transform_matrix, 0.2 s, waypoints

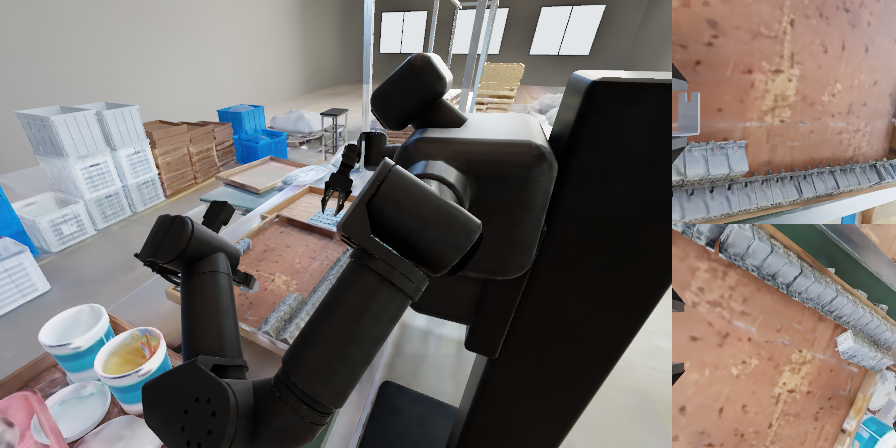R 354 -268 218, 5 68 -73, 91 27 32, 33. L 385 136 218, -13 -59 -80, -99 0 16, 30. Camera -45 562 698, 36 -79 -50, -91 -41 0
right matrix: -0.418 0.907 0.053 0.354 0.681 0.275 0.678 -0.268 0.601 0.320 -0.733 0.218; gripper: 0.033
left matrix: 0.092 -0.988 -0.125 0.385 -0.805 0.000 -0.593 0.136 0.586 0.156 -0.795 0.218; gripper: 0.030

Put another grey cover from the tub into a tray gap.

right matrix: -0.643 0.762 0.074 0.363 0.380 0.233 0.895 -0.154 0.665 0.604 -0.440 0.260; gripper: 0.034
left matrix: 0.452 -0.857 -0.247 0.382 -0.435 0.029 -0.900 0.020 0.778 0.515 -0.360 0.248; gripper: 0.000
